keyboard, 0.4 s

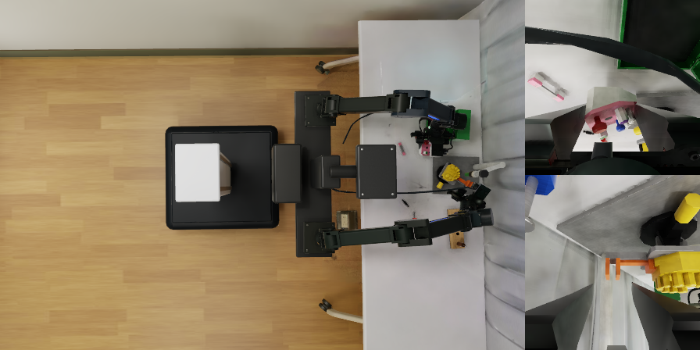R 839 1878 -19, 36 71 61, -86 0 52, 42. L 698 1936 157, 0 85 -53, 100 -2 -4, 56. Camera 1983, 2 100 2, 100 -2 0

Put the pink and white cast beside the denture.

L> a1 f8 s20 k3 e13 x13
